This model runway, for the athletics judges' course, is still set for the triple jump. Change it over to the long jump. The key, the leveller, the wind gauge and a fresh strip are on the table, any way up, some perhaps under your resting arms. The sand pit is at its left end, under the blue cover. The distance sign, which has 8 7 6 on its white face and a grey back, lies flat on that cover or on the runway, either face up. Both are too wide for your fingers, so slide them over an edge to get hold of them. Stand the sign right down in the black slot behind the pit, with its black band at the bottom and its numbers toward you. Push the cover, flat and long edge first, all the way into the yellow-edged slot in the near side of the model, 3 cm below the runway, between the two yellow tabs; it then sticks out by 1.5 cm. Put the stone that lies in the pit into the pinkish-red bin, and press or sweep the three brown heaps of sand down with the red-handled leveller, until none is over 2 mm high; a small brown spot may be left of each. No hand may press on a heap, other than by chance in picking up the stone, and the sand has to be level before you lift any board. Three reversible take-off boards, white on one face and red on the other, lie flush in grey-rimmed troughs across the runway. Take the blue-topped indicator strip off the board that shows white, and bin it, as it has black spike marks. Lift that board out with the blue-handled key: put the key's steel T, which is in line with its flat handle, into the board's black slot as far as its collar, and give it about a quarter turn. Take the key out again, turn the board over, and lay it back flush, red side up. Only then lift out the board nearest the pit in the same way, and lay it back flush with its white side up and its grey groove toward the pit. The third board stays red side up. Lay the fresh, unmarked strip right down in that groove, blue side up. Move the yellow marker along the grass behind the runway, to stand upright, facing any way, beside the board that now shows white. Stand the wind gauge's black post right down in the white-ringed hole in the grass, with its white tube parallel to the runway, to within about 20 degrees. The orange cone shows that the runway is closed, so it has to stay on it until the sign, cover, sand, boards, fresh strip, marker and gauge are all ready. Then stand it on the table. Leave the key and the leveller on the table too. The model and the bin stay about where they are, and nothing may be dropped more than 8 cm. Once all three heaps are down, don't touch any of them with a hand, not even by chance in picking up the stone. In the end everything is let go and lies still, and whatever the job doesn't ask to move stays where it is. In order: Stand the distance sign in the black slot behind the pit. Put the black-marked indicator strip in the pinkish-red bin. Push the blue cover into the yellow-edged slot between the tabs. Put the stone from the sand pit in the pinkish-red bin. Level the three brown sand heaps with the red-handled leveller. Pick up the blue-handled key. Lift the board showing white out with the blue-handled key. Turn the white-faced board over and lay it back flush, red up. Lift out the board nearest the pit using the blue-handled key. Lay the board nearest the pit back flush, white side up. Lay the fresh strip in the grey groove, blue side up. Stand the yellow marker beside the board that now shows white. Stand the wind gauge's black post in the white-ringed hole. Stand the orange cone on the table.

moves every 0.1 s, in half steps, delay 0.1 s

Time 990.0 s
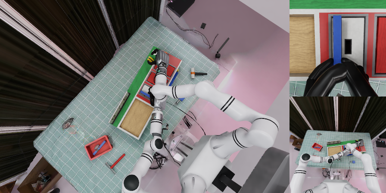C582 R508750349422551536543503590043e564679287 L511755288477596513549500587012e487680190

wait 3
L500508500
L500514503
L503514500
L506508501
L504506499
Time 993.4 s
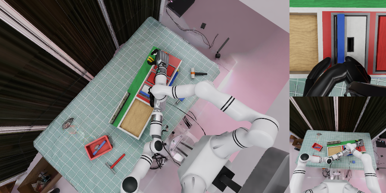C582 R508750349422551536543503590044e564679287 L508754283480597515545496589027e485681185

L471490466511488491500
L470490465509490493500
L468488452513488490500
L453488440514482489500
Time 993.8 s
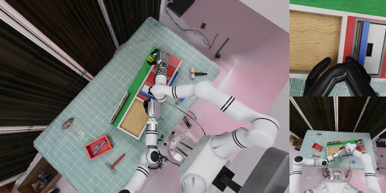C582 R508750349422551536543503590044e564679287 L503753276485597519538487592027e482685173

L468490462509488493500e497512447
R498508501 L472490461508490494500e499506450
R498516501 L468488449512488493500
R497518502 L458492436513484490500
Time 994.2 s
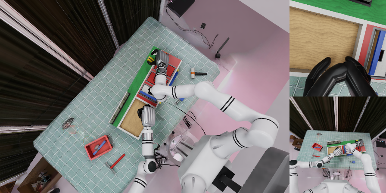C582 R508752349422551536543503590044e564680287 L497751266490596525528479594027e481689159

R497512502 L471492459508490494500
R498508504 L475490458506490495500
R498508504 L474488447508488491500
R498510504 L466490433508484491500
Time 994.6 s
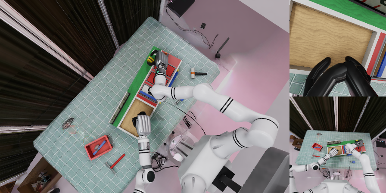C582 R507754349422551536543503590044e563682285 L490750255495595531516471594027e483691145

R500506503 L476492456506490495500
R498506501 L481492456505490494500e505484464
R498506504 L479490443505488491500e507478457
R498508504 L473490430506484488500
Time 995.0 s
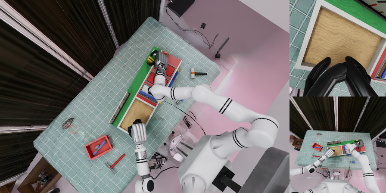C582 R507756350422551536543503590044e563684284 L486749244498594534506466594027e485689135

R498504504 L482492454504490492500
R500500503500500500460 L483492455504490489500
R498498501500500500460 L481488444505486484500
R500498500500500500479 L476490433503484485500
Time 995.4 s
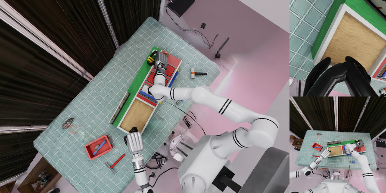C582 R507757350422551535543503590022e562685283 L482748233505593537494464593027e488684126

R501498502501500502484 L477488434504482482500
R502498503501502502484 L477488432506482478500
R504498505502502499484 L481490446504486482500
L478490446502486483500
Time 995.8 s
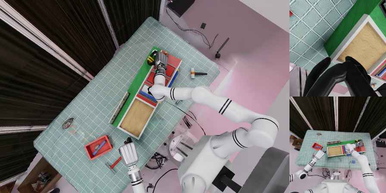C582 R507757350422551536544503590022e563685283 L478746221513591540479463591027e491678119

R498502497 L479486440504482476500
L480490455503486485500
L483490462502488486500
L485490461504488482500
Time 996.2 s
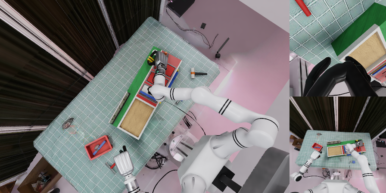C582 R507757350422551536544503590022e562685283 L474744211523587544463465586027e493671113

L481490456502486483500
L489494473501492492500
L491494482502494493500
L491494482503494490500
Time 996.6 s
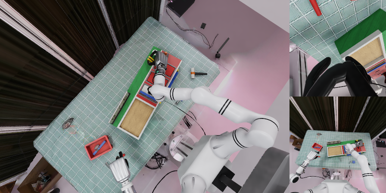C582 R507757350422551536544503590022e562685282 L472743205528583548454468583027e494666111

L490494480501494492500
L492494483501496494500
L495496486502496496500
L496496488502496496500
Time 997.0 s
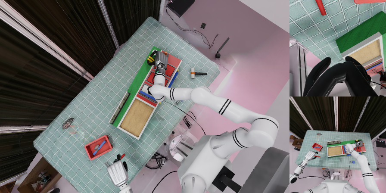C582 R507757350422551536544503590022e562685282 L470743201530581550449470580027e495663111

L496496488501496494500
L494496489501496494500
L495496491
L498498494
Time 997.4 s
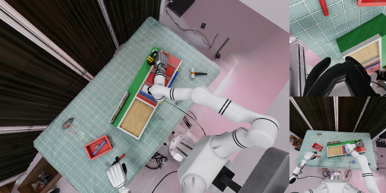C582 R507757350422551536544503590022e562685282 L469742199532580551445472579027e495662110

hold
hold
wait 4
R498478494
R493454488
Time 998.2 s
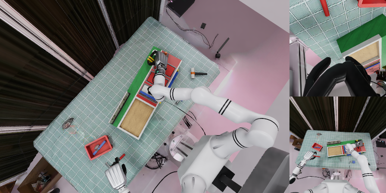C582 R507757349422551536543503590022e562684283 L469742199532580551446472579027e495661110

R479456473501490502490
R469474453503482500490
R467490445500478497490
R467486447502480499490
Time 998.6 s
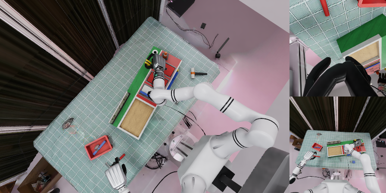C582 R501751339419552527533504594022e562679285 L469742199532580551446472579028e495661110

R465486446504482502490
R466490440504480502490
R480494465503488500490
R480496465502488499490
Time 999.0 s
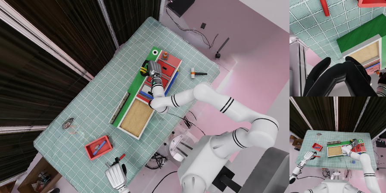C582 R495749329416551517522503598022e561677285 L469742199532580551446472579028e495661110

R475494451503484500490
R466498433501480502490
R481500462502488499490
R479502463500488500490
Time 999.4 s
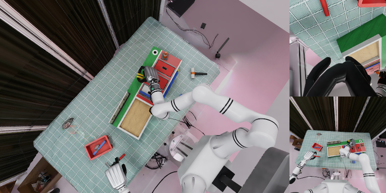C582 R489749319414551509511502599022e560677283 L469742199532580551446472579028e495661110

R477504457500486500490
R475508448497482500490
R479506460499486498490
R488502479500492500490
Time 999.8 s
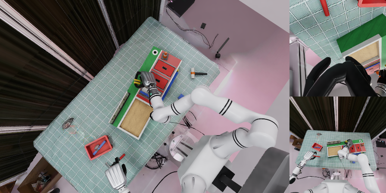C582 R486750311414551501503503600022e559677281 L469742199532580551446472579028e495661110

R493510491
R498518497
R500522497
R500518497
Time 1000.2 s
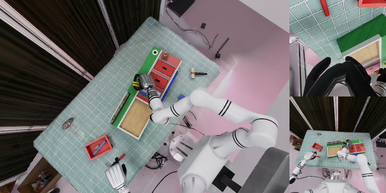C582 R484753309414551498500503600022e558679280 L469742199532580551446472579028e495661110

R500514500
R501514502
R500514503
R501516502
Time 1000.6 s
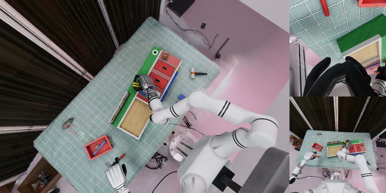C582 R484756309414551498500503600022e558681279 L469742199532580551446472579028e495661110

R501508502
R501504502
hold
hold
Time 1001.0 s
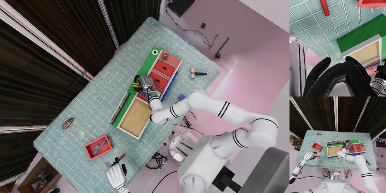C582 R484757309414551498500503600022e558682278 L469742199532580551446472579028e495661110

R501500502500498500533
R501500502500498500533
R501500502500500500522
R500498503500500500507
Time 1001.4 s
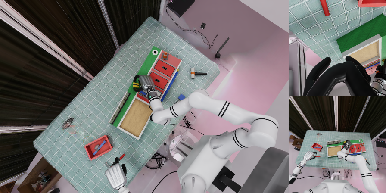C582 R484757308414551498499503600041e558682278 L469742199532580551446472579028e495661110

hold
hold
hold
R522476503
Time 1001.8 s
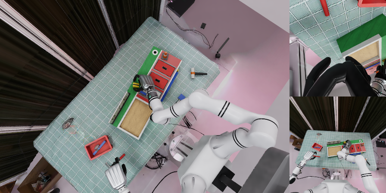C582 R484757309414551498499503600043e559681279 L469742199532580551446472579028e495661110

R544452504
R560452522497512500490
R564466527492520499490
R561478523489522499500
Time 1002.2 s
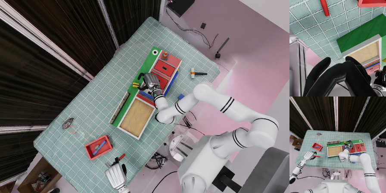C582 R494749310414552501505507600040e563675287 L469742199532580551446472579028e495661110

R561478526489522499500
R566480527489524499500
R566480527490524497500
R565484525490524497500
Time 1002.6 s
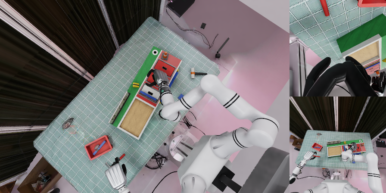C582 R505746315415553509518513597039e567671292 L469742199532580551446472579028e495661110

R566484527490526497500
R564486524490524497500
R564488524493524498500
R568492523493528498500
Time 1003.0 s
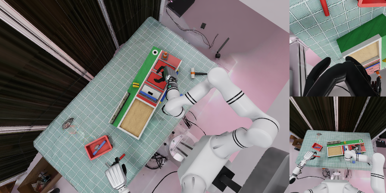C582 R520743320419555521536519591039e573669298 L469742199532580551446472579028e495661110

R559494520493524498500
R559498517493526498500
R566500520493530498500
R554502514495524496500
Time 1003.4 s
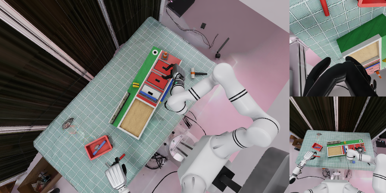C582 R531742323424557531551523583039e577668300 L469742199532580551446472579028e495661110

R554506514498524497500
R561512513496530498500e509494505
R550512509496524495500e504488502
R546514507498524497500
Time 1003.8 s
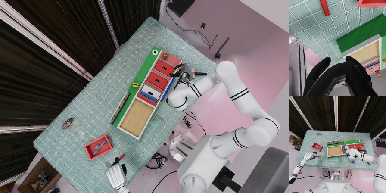C582 R542744326432560543566524571039e579668302 L469742199532580551446472579028e495661110

R553522507499530498500
R544520501498522497500
R542524498498522497500e499502498
R553532499498532497500e498506497
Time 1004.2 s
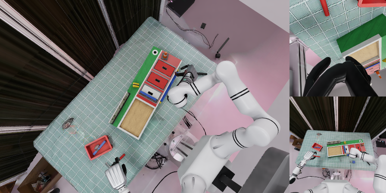C582 R551747328441561554578523558039e580670302 L469742199532580551446472579028e495661110

R539524498498522497500
R536528495498520497500
R548540496499530498500
R539532495498522497500
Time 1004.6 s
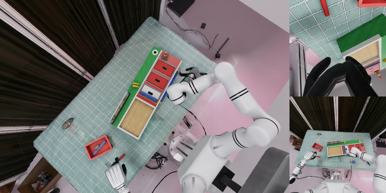C582 R560752328453562563587523543039e580672302 L469742199532580551446472579028e495661110

R537534492498522497500e494512495
R545542490500530497500e494518492
R534536489498522497500
R531536488498520497500
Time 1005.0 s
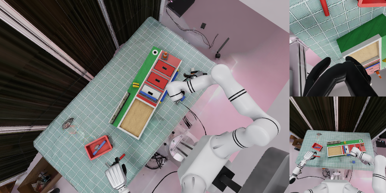C582 R568759327466563570594521526039e580676301 L469742199532580551446472579028e495661110

R535538490499524498500
R537542486498522497500
R522522493499512498500
R517518492499510498500
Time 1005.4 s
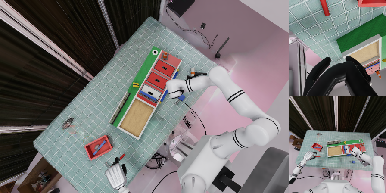C582 R575766325478564574597520512039e580681300 L469742199532580551446472579028e495661110

R517520492499512498500
R515522491500512500500
R514518492500510500500
R512516493499508498500
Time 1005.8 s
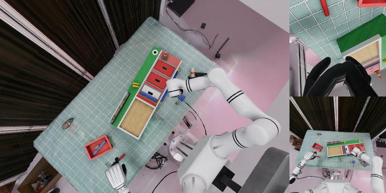C582 R578769324484564575598520505039e580684299 L469742199532580551446472579028e495661110

R511514494499506498500
R509514495499506498500
R511514494500506500500
R509512495500506500500
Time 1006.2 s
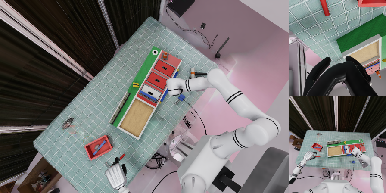C582 R580772324488564576598519500039e580685298 L469742199532580551446472579028e495661110

R506508495
R502504496
R500504497
hold
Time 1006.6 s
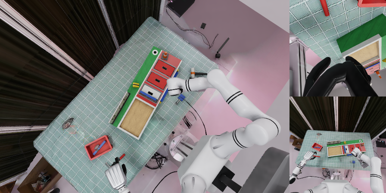C582 R581773323489564576598519498039e581686298 L469742199532580551446472579028e495661110

hold
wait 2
R499512506
R499522511
R495522514
